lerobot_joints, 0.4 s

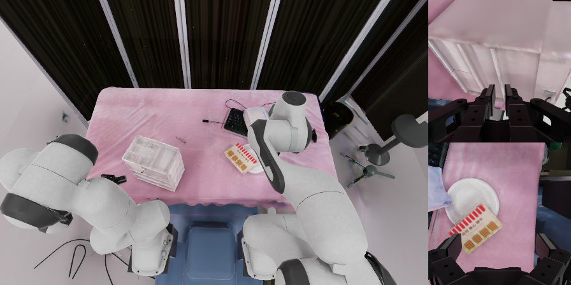R joints 1 -40 1 -154 0 113 46, 330 -245 309, -1 -1 -100, -100 0 1, 85. L joints 26 6 48 -153 -45 90 24, 216 390 173, 47 -82 -32, 27 -21 94, 13. Camera -112 -8 1159, 48 -1 -88, 3 -100 2
{"right_j1.pos": 0.6, "right_j2.pos": -40.3, "right_j3.pos": 0.5, "right_j4.pos": -154.2, "right_j5.pos": -0.5, "right_j6.pos": 113.5, "right_j7.pos": 46.1, "right_grip.pos": 100, "left_j1.pos": 25.7, "left_j2.pos": 6.1, "left_j3.pos": 47.7, "left_j4.pos": -153.4, "left_j5.pos": -45.3, "left_j6.pos": 89.7, "left_j7.pos": 24.3, "left_grip.pos": 15}

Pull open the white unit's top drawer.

{"right_j1.pos": 0.6, "right_j2.pos": -40.3, "right_j3.pos": 0.5, "right_j4.pos": -154.2, "right_j5.pos": -0.5, "right_j6.pos": 113.5, "right_j7.pos": 46.1, "right_grip.pos": 100, "left_j1.pos": 27.1, "left_j2.pos": 12.8, "left_j3.pos": 47.0, "left_j4.pos": -151.3, "left_j5.pos": -49.0, "left_j6.pos": 85.7, "left_j7.pos": 24.1, "left_grip.pos": 15}
